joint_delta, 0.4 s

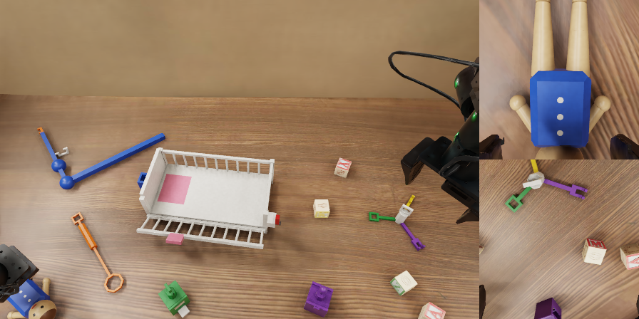R joints -8 103 100 -87 -1 40, 324 -298 192, -1 2 -100, -75 -66 0, 91. L joints 44 78 45 -45 -4 -13, 177 439 79, 12 21 -97, 85 -53 0, 61. Camera 7 -5 703, 60 6 -80, 5 -100 -4

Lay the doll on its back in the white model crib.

L502534465570500503499
